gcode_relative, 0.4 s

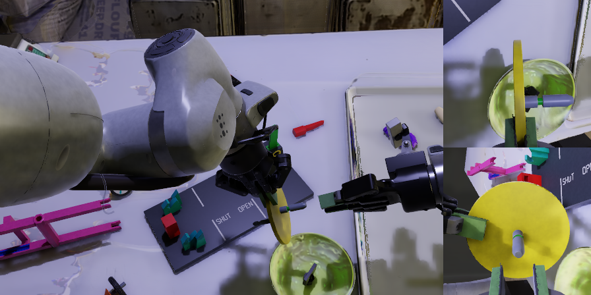R 410 -72 172, -2 94 -34, 26 -33 -91, 25. L 408 31 188, -3 -34 -94, 6 -94 34, 8. Camera -8 13 846, 62 13 -78, 9 -99 -9

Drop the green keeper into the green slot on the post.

T1 G91 G1 X51.7 Y26.7 Z5.5 A-18.6 B-6.7 C3.6 S42.1
T2 G91 G1 X9.3 Y43.2 Z41.1 A-2.3 B-1.9 C16.0 S0.0
